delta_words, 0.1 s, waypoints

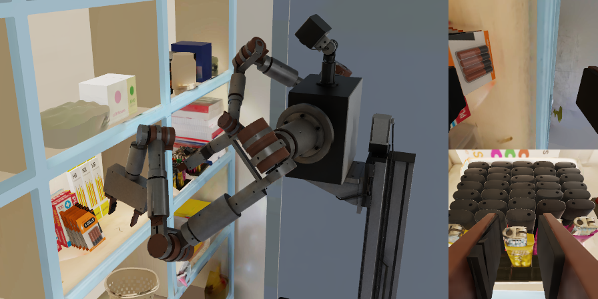R -161 734 1822, -76 59 29, 35 -1 94, 22. L -304 710 1366, -27 95 14, 87 31 -39, 72. Camera 830, 0 34 94, 100 0 0

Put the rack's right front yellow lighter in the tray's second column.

R left 1 away 2 tipaway 0 close 8 L right 0
